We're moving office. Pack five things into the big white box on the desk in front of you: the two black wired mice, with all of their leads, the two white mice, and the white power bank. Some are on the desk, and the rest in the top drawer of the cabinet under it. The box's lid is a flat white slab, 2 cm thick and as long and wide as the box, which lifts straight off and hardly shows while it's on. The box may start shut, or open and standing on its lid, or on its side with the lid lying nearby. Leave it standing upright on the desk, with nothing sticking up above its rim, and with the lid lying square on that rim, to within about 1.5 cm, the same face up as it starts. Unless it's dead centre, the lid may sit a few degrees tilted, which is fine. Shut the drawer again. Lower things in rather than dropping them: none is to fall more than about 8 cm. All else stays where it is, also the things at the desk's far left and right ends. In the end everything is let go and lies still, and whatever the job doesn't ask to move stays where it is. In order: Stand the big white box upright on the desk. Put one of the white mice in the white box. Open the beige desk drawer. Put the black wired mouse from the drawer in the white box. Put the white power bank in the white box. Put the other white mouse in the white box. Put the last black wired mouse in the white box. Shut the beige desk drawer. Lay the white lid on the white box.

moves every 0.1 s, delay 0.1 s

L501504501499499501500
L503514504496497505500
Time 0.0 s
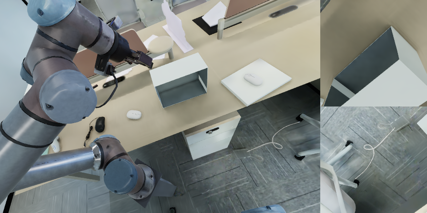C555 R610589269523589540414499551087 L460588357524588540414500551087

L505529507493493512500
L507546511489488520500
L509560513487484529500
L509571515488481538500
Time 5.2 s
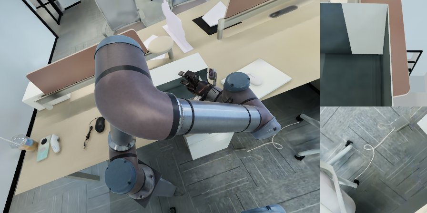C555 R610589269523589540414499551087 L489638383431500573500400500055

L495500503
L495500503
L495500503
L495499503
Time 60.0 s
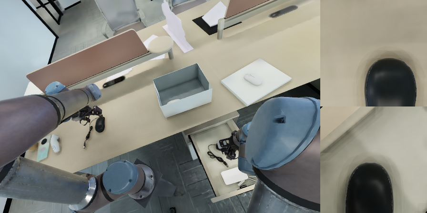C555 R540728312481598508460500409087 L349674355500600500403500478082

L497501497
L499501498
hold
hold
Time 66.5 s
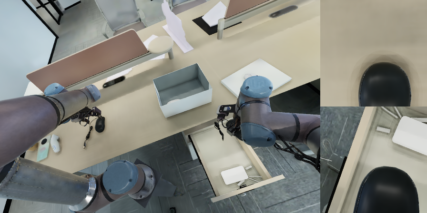C555 R546668316500600500413500450059 L348675355500600500403500477082

R496409463500527500490
R495418460500525500490
R494422458500524500490
R494432460500521500490
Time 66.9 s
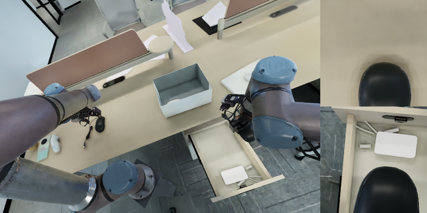C555 R545646307500600499404500471059 L348675355500600500403500477082

R495448468501516500490
R496466479501511500490
R498480488501506500490
R499490494500503500490
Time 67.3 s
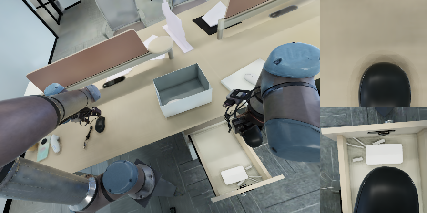C555 R544634300500600500401500483059 L348675355500600500403500477082

R499495498
R500497500
hold
hold
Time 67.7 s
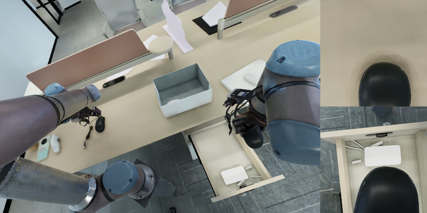C555 R544633299500600500401500484059 L348675355500600500403500477081

hold
hold
hold
R499500502
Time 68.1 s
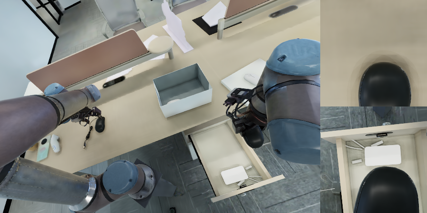C555 R544633299500600500401500484059 L348675355500600500403500477081

R498496507500502500490
R495490516500505500490
R491483527500508500490
R486476539500512500490
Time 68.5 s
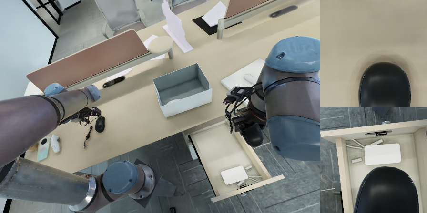C555 R543631302500600500401500487059 L348675355500600500403500477081

R481470550500515500490
R475466560500518500490
R468463568500521500490
R460462575500523500490
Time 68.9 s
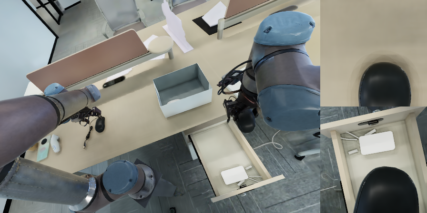C555 R539624314500600500400500500059 L348675355500600500403500477081

R452463580501525500490
R443465583501527500490
R435468584500528500490
R428472582500529500490
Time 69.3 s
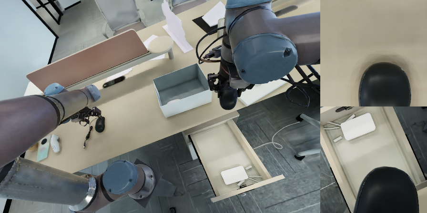C555 R527615334500600500402500521059 L348675355500600500403500477081

R421477579500530500490
R415482573500530500490
R411488567500530500490
R408493559500529500490
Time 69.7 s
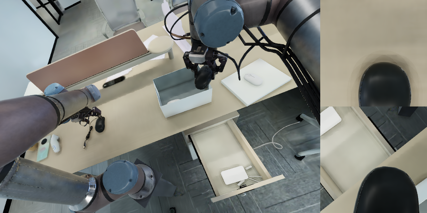C555 R509609353500600500411500545059 L348675355500600500403500477081

R408498551500528500490
R409503542500526500490
R413506534500524500490
R419509526500522500490
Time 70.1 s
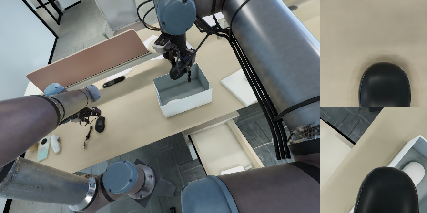C555 R487608365500600500423500564059 L348675355500600500403500477081

R428510519500520500490
R438510513500517501490
R450509509500513501490
R463507505500510501490
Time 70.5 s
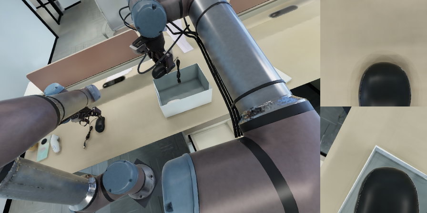C555 R471611370500600500435500576059 L348675355500600500403500477081

R476505503500506500490
R486503501500503500490
R493502500
R496501500
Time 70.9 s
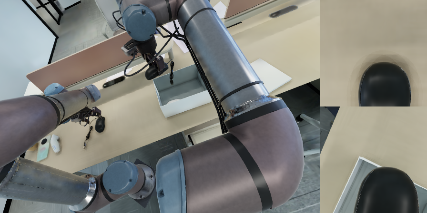C555 R465612371500600500438500579059 L348675355500600500403500477081

R498501499
hold
hold
hold
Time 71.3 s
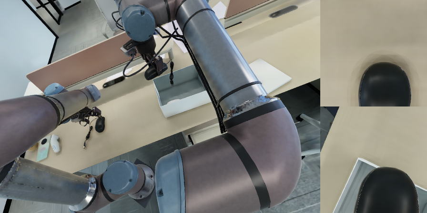C555 R465612371500600500438500579059 L348675355500600500403500476081

hold
hold
hold
hold
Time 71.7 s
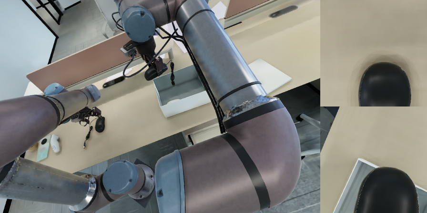C555 R465612371500600500438500579059 L348675355500600500403500476081

hold
hold
hold
hold
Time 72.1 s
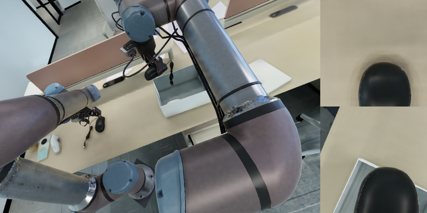C555 R465612371500600500438500579059 L348675355500600500403500476081

hold
hold
hold
hold
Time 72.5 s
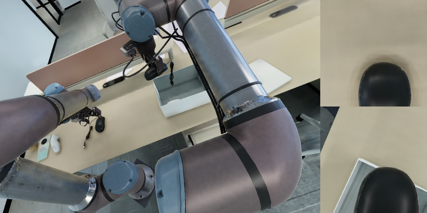C555 R465612371500600500438500579059 L348675355500600500403500476081

hold
hold
hold
hold
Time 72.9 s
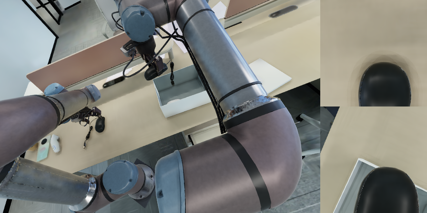C555 R465612371500600500438500579059 L348675355500600500403500476081

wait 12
R500506500
R500511500
R500517500
R501519500
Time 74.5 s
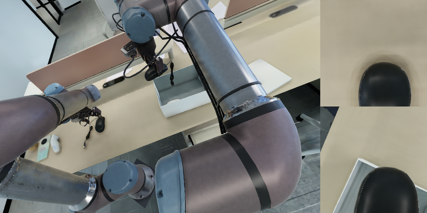C555 R465614371500600500438500579059 L348675355500600500403500476081

R501521499
R501522499
R501523499
R500523499
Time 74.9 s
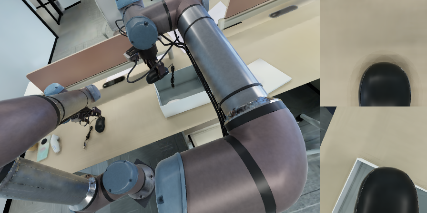C555 R465620371500600500438500579059 L348675355500600500403500476081

R500523500
R500521500
R500521500
R500521500
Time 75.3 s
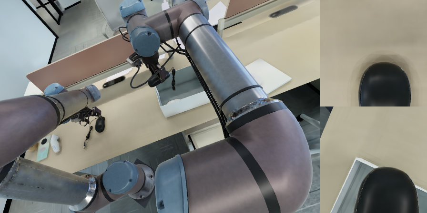C555 R465625371500600500438500579059 L348675355500600500403500476081

R500522501
R500522501
R500522502499500500490
R500522502
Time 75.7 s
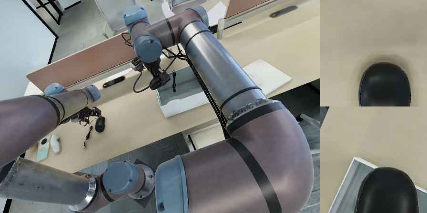C555 R465631371500600500438500579059 L348675355500600500403500476081

R499522503
R499525504499500499490
R499525504
R499525504
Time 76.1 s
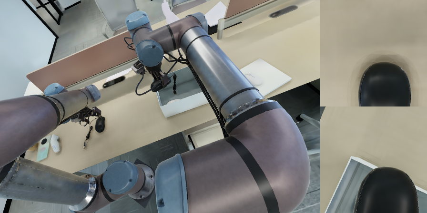C555 R464636372500600499438501579059 L348675355500600500403500476081

R499525504499500499490
R499523504
R499523504498500499490
R500523504
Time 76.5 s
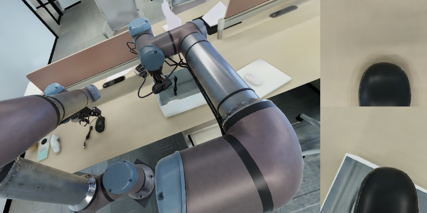C555 R464642373501600498439502579059 L348675355500600500403500476081

R501524504
R502523505
R506522505499500499490
R509522505
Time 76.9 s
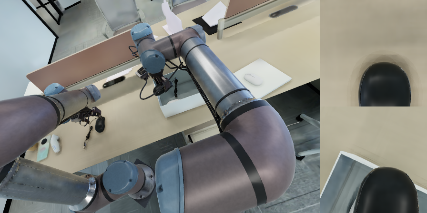C555 R465647374501600497439503579059 L348675355500600500403500476081

R512521505
R513520505499500498490
R514519505
R516518505
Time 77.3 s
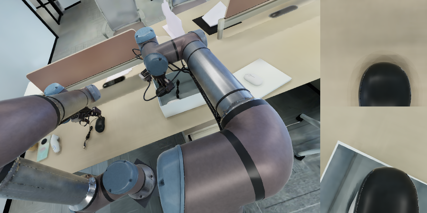C555 R467652375502600497439504579059 L348675355500600500403500476081

R517517505499500499490
R518517505
R519517505498500499490
R519517505
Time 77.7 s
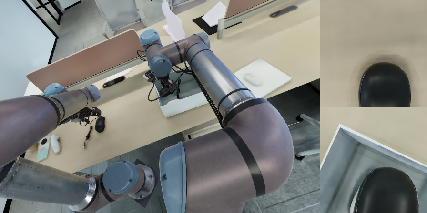C555 R471656377503600496439505579059 L348675355500600500403500476081

R519516504
R518515504
R518515504499500499490
R518515504
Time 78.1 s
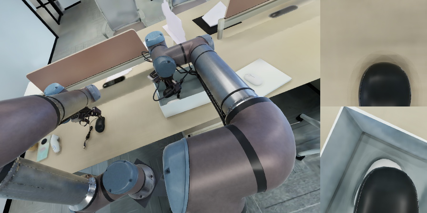C555 R476660378504600495439506579059 L348675355500600500403500476081

R518516505
R518516505499500499490
R518516505
R518516504498500499490
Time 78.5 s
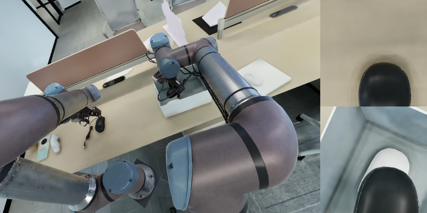C555 R480663379504600494439507579059 L348675355500600500403500476081

R518516504
R519516504
R519517505499500499490
R518516505
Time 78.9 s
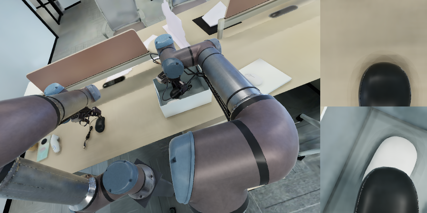C555 R484667380505600493439509579059 L348675355500600500403500476081

R518516505499500499490
R518516504
R518517504498500499490
R518517504
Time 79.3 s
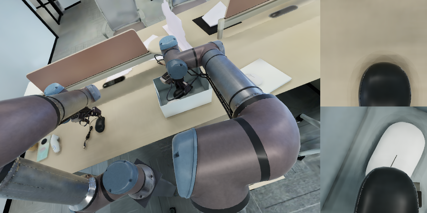C555 R488671381506600492439510579059 L348675355500600500403500476081

R518518504
R518518505499500499490
R518518505
R516516504
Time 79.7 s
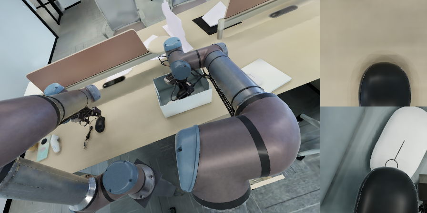C555 R493675382506599491439511579059 L348675355500600500403500476081

R513518503499500499490
R510520502
R507522501
R505520501
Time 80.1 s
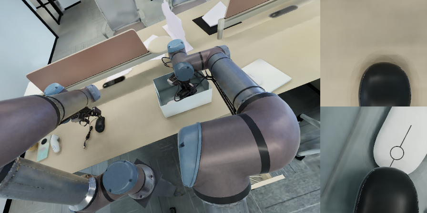C555 R496679383507599490439512578059 L348675355500600500403500476081

R503515500500500499514
R502510500500500499514
R501506500500500500514
R500503500500500500514
